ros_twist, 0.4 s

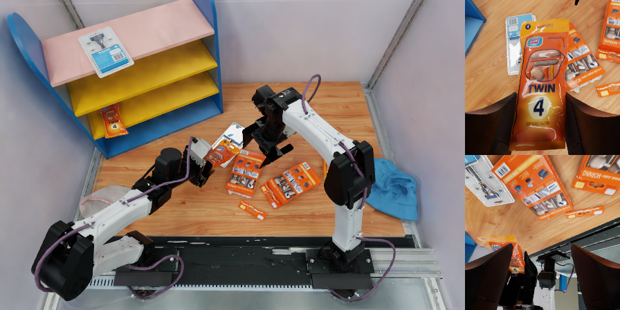R 306 -44 167, 2 18 -98, -79 -60 -12, 90. L 278 116 139, 67 -60 -44, -69 -72 -6, 52. Camera -159 2 961, 50 3 -86, 1 -100 -3

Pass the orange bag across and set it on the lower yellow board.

right_twist: {linear: {x: -0.034, y: -0.043, z: -0.025}, angular: {x: 0.00, y: -0.64, z: 1.26}}
right_gripper: {position: 0.090}
left_twist: {linear: {x: 0.034, y: 0.195, z: 0.100}, angular: {x: -0.08, y: -0.28, z: 1.47}}
left_gripper: {position: 0.012}
